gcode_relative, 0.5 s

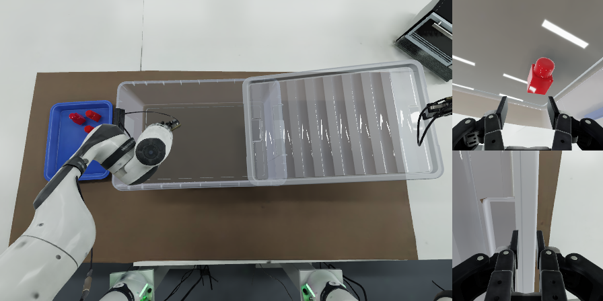R 640 -630 259, 0 -12 -99, 4 -99 12, 21. L 661 250 69, 44 19 -88, -43 90 -2, 57. Camera 427 10 879, 17 -1 -99, -1 -100 1

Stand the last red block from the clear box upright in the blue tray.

T1 G91 G1 X0.0 Y0.0 Z0.0 A0.0 B0.0 C0.0 S0.0
T2 G91 G1 X-0.2 Y0.7 Z-0.8 A-0.1 B0.1 C-1.2 S57.3
